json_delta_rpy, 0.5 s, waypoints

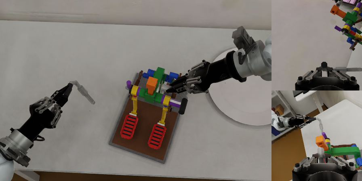R 484 -63 315, -8 76 -64, 90 -23 -38, 19. L 490 226 242, 84 -54 3, -27 -47 -84, 15. Camera 113 -1 1092, 42 3 -91, 8 -100 0

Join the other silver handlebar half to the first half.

{"right": {"position": {"x": -0.1, "y": -0.1, "z": -0.2}, "grip": 0.00}, "left": {"position": {"x": -7.1, "y": -50.0, "z": 51.4}, "rotation": {"roll": -32.2, "pitch": 8.9, "yaw": 2.6}, "grip": 0.00}}
